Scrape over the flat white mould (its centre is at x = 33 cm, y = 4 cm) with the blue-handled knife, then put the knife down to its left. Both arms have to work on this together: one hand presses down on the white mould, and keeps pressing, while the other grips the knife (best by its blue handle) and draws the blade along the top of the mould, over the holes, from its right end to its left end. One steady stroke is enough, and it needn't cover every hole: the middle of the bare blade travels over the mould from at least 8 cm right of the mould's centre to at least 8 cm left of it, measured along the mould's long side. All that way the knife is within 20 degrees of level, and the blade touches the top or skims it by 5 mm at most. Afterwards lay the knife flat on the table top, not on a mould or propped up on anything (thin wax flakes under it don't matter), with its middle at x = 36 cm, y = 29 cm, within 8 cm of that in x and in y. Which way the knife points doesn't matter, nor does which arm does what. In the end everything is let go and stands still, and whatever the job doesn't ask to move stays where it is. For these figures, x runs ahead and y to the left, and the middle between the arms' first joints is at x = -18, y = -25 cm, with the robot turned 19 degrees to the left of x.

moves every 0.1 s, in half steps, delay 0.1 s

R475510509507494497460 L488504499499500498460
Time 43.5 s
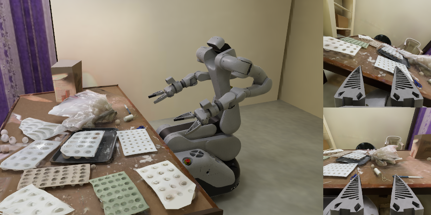C521 R481674745413538469466498594110e640632780 L525673622412537469456467584110e673631693

R452518519515486493460 L478506495499502498460
R433512517517482494460 L470506496499504498460e497542444
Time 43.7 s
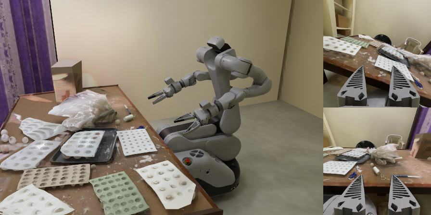C521 R478677748415542468463494593075e635639782 L524674622412537469457468584075e672633691

R427508513518482496476 L469506494497504499460e502540431
R426510511517482494484 L469508499497504497460
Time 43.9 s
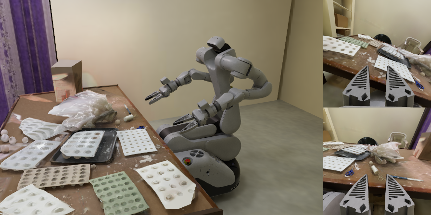C521 R472679750418546466457489590052e623650787 L521674621412537470457468585043e672637686

R427510513517484494500 L470508496499504498460
R425508514517484494500 L469506494499504498474e486538449
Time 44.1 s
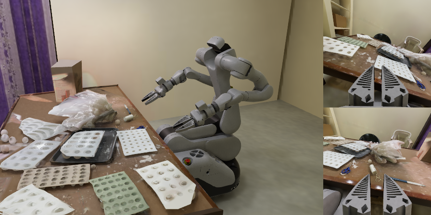C521 R465681752421550465452485586049e610658793 L518675621412538471458469585008e670641682

R425510514517482494500 L469508494497504499493e488534444
R451502509512488497500 L479506498
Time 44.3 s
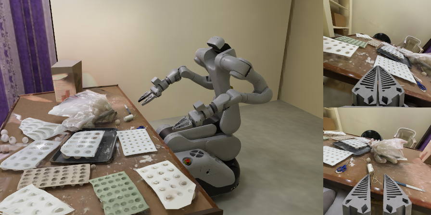C521 R458683754425555463446481582049e598661798 L515676620412538471459470586000e669644678

R451500509511490495500 L481506497
R441508511516488491500 L476508495499502498500
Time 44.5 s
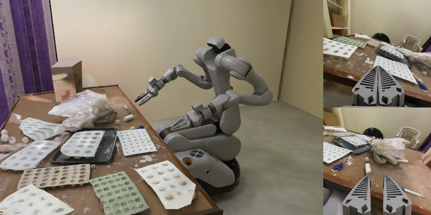C521 R455684754427558462443480580049e588662803 L514676620412538471459471586000e668647675

R425504518518486492500e365474567 L472508495e477532458
R423502515519482489500e359456567 L466508493497504499500e475532454
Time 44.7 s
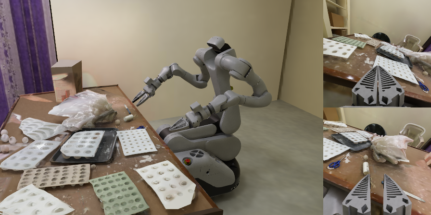C521 R448685755432563462438478575049e576660809 L511677619412539472460470587000e666649672

R419502521523482488500 L465510491497506497500
R434496514519486489500 L471506493
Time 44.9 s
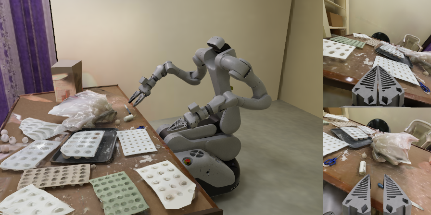C521 R441687757438569463432476569049e563656814 L508678619412539473461472588000e663652669

R438490514521486488500 L466506493497504499500
R440492512525482482500 L461510491497506497500
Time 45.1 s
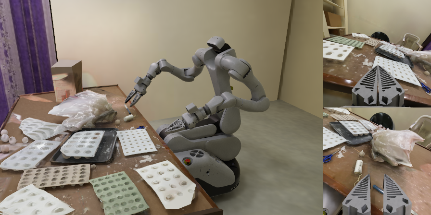C521 R437688758443574465427475564049e551649818 L505679618412539474462473588000e660655666

R442482517530482484500 L457512491495506498500
R445472520530482489500 L454510490495506498500
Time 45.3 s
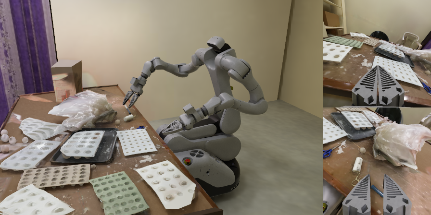C521 R432690759454584470419475553049e537638820 L500680617412540476464475590000e655659662

R462472517528484490500e407392509 L455512492495508498500
R465466516529484491500e417408495 L454508490495508498500
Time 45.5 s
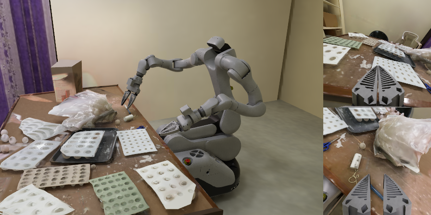C521 R432693760462590477414476545049e528629821 L496682616411540477466476591000e651662658

R465460516529484496500 L455510492495508498500
R464452512525484498500 L455510492494510496500
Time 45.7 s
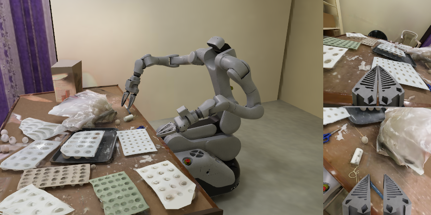C521 R432693762467593483411475538049e524625820 L493682615411540478468478592000e648663655

R470456507525484498500 L456512494493510494500
R477466503527484497500 L455510492494510496500
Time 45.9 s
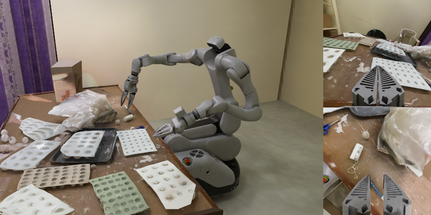C521 R431692764471595491408475530049e518621817 L488684615411542481470480593000e643665650

R486474498529482496500 L455510492493510494500
R490478498528482494500 L455512492492510493500
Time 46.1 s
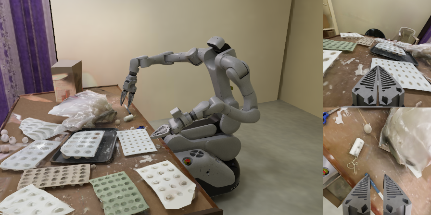C521 R432693766474597501406475522049e514619814 L484685614411543483473482595000e639666646

R492484497528482494500 L455510492492510493500
R484476498528484499500 L457512491492510493500
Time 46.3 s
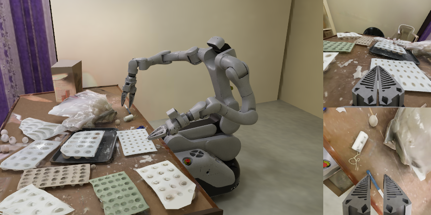C521 R435696767480597510403479513049e510615811 L480687613412545485476485596000e634666641

R478470499529482500500 L457512491492510493500
R479474498528482499500 L456512489492510493500
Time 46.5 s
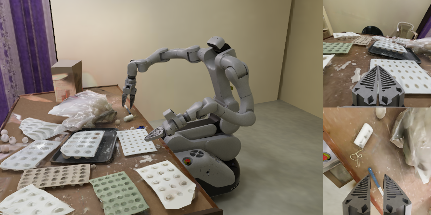C521 R435696770481596522402480503049e504608806 L475688613413548487480489597000e628666635

R486480498530482498500 L456512489493510490500
R493490499531482495500 L456512489493510490500e443484440
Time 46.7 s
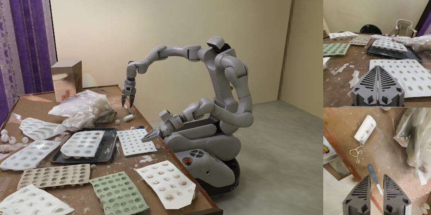C521 R435696771482593532402483494049e500603802 L471690612414550490483491598000e622665630

R497494499531482495500 L456510489493510490500e443480440
R498498501532482494500 L459512486492508488500
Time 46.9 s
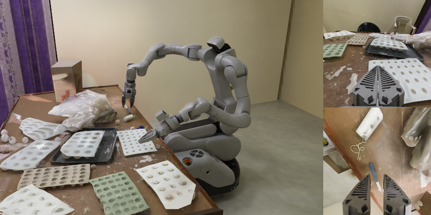C521 R435697772482590539402485489049e498600797 L467691611415553491485493599000e618664627

R498498496519488498500 L474504490495504494500
R498498495516488497500 L474502492496504495500
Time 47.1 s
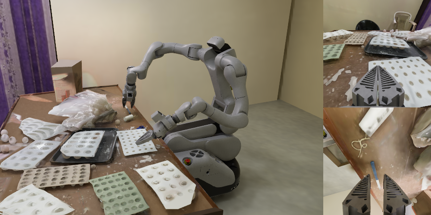C521 R436697773481586547402489482049e495597792 L464692610417555492487496599000e613662623

R503506507520490495500e481476452 L475510494497506493500
R503506503520490495500e480476445 L474508492497506493500e465474461
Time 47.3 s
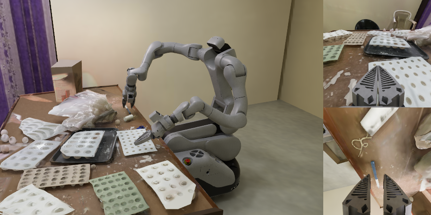C521 R437699775482583553403493479049e493595787 L461693610418557493489497599000e610661620

R492494493511492500500 L484502494498504495500e482478469
R496498495511492500500 L487502490
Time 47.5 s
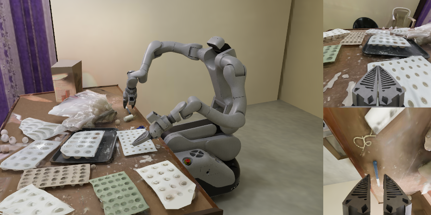C521 R437698774481581555403494476049e492594784 L460694610419558494490498600000e608659617

R502502504512494497500 L487504495498502496500
R503504501510494498500 L488506497498502496500
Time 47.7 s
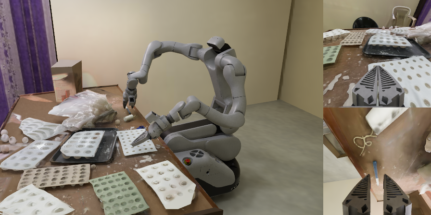C521 R437698774481579558404496474049e491594782 L459694609420559494491498600000e606658616

R501506502510494498500e492482467 L488502497498502496500
R504506505510496498500e492478462 L488504499498504496500e487478475
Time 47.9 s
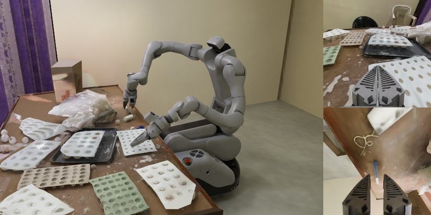C521 R439700776482578560404498473049e491593779 L458694609420560494491499600000e605657615

R491494495509494500500 L488504499e487476471
R495498498509494500500 L488502488497500497500
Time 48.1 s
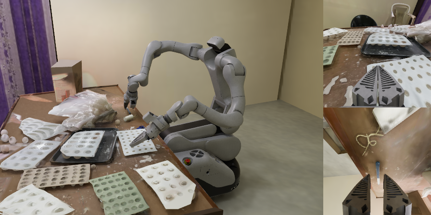C521 R437700775480575563404499471049e490592776 L457695609421561495493499600000e604655613

R502502499504496500500 L492500493
R504502500e497486484
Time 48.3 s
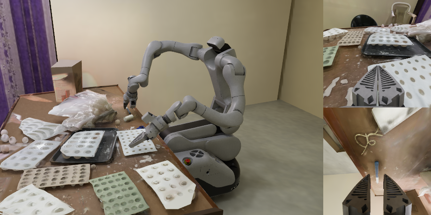C521 R438700776480575563405500470049e490591775 L456695609421561494493500600000e603655612

Re498486486 Le500492491
R490494493 Le500492491
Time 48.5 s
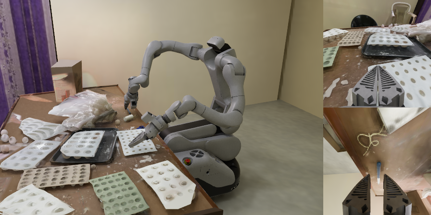C521 R438700776479574563405499469049e490590774 L456695609421562494493500600000e603654611

R496496495
hold
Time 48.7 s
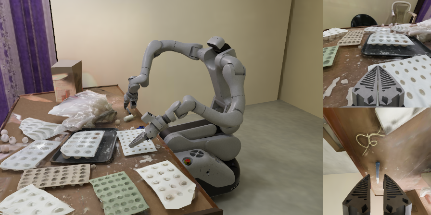C521 R438700776479574563405499470049e490590773 L456695609421562494493500600000e603654611

hold
hold
hold
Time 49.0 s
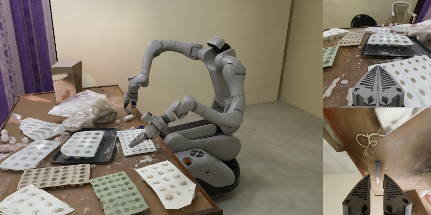C521 R438700776479574563405499469049e490590773 L456695608421561494493500600000e603654611

hold
hold
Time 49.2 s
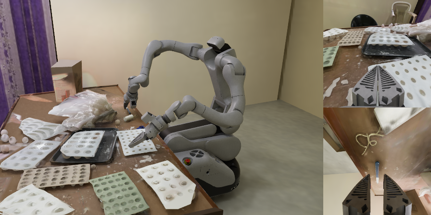C521 R437700776479574563405499469049e490590773 L456695609421561494493500600000e603654611

hold
hold
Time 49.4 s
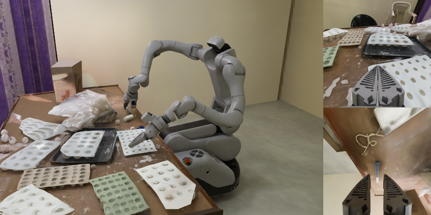C521 R437700775479574563405499469049e490590773 L456695609421562494493500600000e603654611

R500506500
R500510500
R501514502
R503516501e497496479
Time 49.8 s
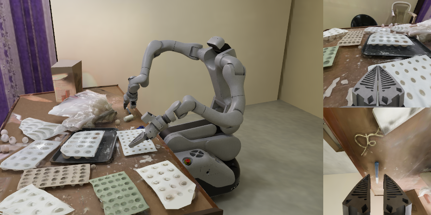C521 R438701776479575563405499470049e490590772 L456695609421562494493500600000e603654611

R502516499e498492475
R491506495
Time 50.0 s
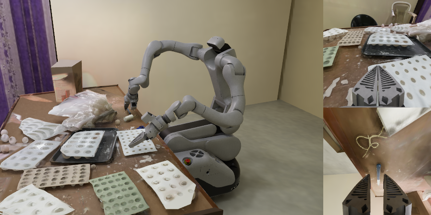C521 R438703775479575563405499469049e490590771 L456695609421562494493500600000e603654611

R495508498
R501508502
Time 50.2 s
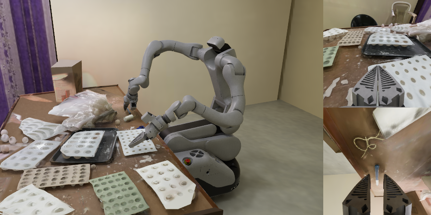C521 R437703775479575563405499469049e489590770 L456695609421562494493500600000e603654611

R503510503
R503510503e499496483
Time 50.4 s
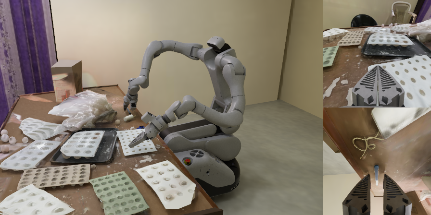C521 R437703775479574563405499469049e489590770 L456695609421562494493500600000e603654611

R503512501e498494481
R492502497
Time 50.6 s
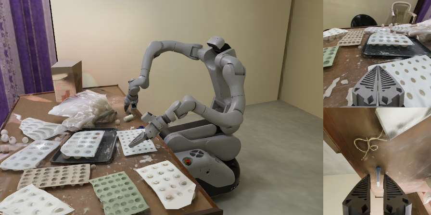C521 R438705775479575563405499469049e489589768 L456695609421562494493500600000e603654611

R500500500
R500500500
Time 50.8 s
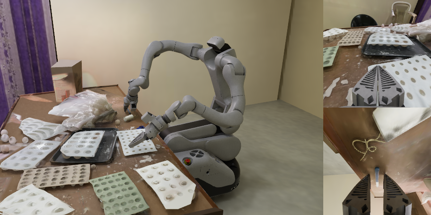C521 R437705775479575563405499469049e489589768 L456695609421562494493500600000e603654611

hold
hold
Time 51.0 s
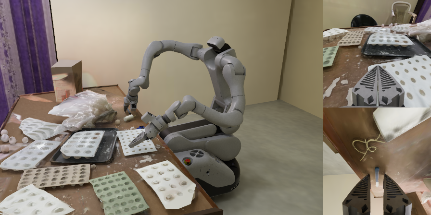C521 R437705775478575563405499469049e489589767 L456695609421562494493500600000e603654611

hold
hold
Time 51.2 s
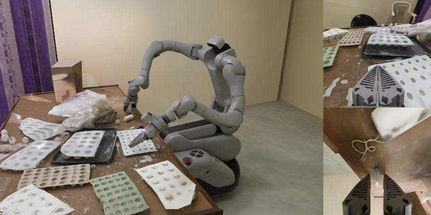C521 R437705775479575563405499469049e489589767 L456695609421562494493500600000e603654611

R503502501500500500460
R501502502500500500460
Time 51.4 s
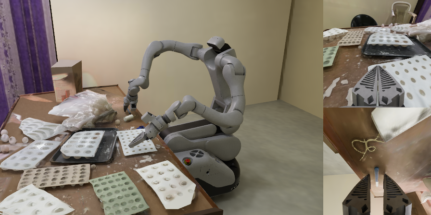C521 R437705775479575563405499469030e489589767 L456695609421562494493500600000e603654611

R501502502500500500471
R501500502500500500488
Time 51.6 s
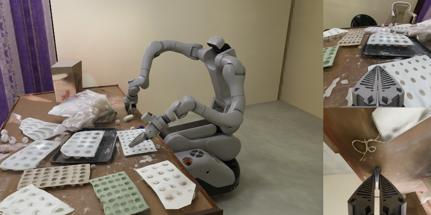C521 R437705775479575563405499469013e489589767 L456695609421562494493500600000e603654611

R501500502500500500488
R500500500500500500488
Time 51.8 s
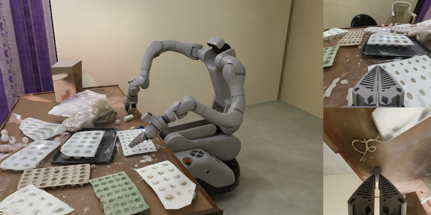C521 R438705775479574563405500468013e489589768 L456695609421561494493500600000e603654611

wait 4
R509484491503490497490 L500506500
R518468481505480496490 L498512501
R525454463505470496490 L500516500
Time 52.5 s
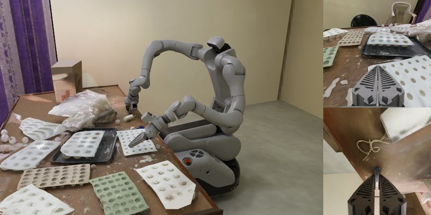C521 R442702773476574563408503461013e490585767 L455696609421561494493500600000e603654611

R525450454503464497490 L502518499e508488488
R512464468502474499490 L503514501e506486484
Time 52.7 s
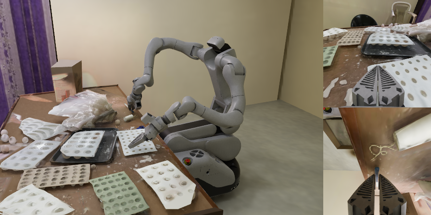C521 R445698769471574560413505451013e490580767 L455697609421561495493499600000e604653610

R514468467500474500490 L502512495
R524466456500466500490 L501514497499502498500
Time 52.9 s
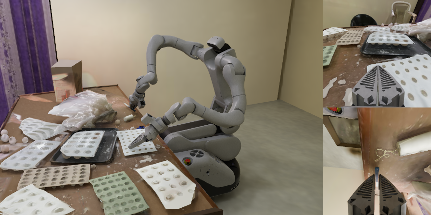C521 R446697767467574558416506446013e491577767 L455698609421561494493500600000e604652609

R518472466500476500490e510456487 L502512499
R517474460498476501490e511456484 L501508497
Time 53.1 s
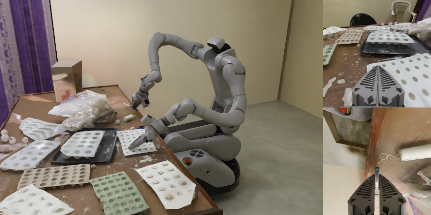C521 R449694762461575554423506436013e492572766 L455699609421562495494500600000e604651609

R525472449497466499490 L501506497
R538472443497460497490 L502508499
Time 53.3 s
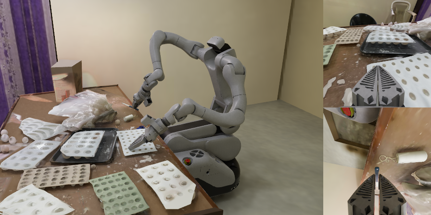C521 R452693759457575550429507430013e492569765 L455700609421562495494500600000e604651608

R534470439497460499490 L502510499
R533474437496460500490 L504512498
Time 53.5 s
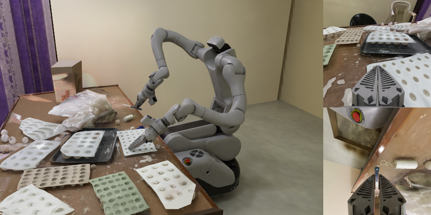C521 R457690753452576543439507421013e494565765 L455700609421561495494500600000e604651608

R533476437496460500490 L504512498e507492490
R536480438496460500490e517458475 L504512500e507490490
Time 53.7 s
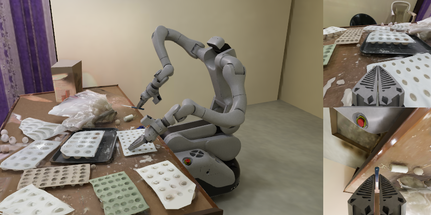C521 R461689746446578533454505411013e495561763 L455700609421561495494500600000e604651608

R533482437496460502490e519460470 L504512498
R534484439498460501490 L504512500
